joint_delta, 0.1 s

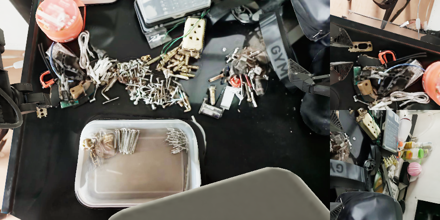R joints 25 -12 -32 -155 -4 72 41, 374 -330 157, 79 22 -58, 26 -97 -1, 108. L joints -23 53 -23 -111 141 59 89, 387 265 80, 22 -3 -97, 2 -100 3, 28. Camera 142 21 802, 24 -5 -97, -19 -98 0

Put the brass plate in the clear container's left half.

L387516374586562493508500
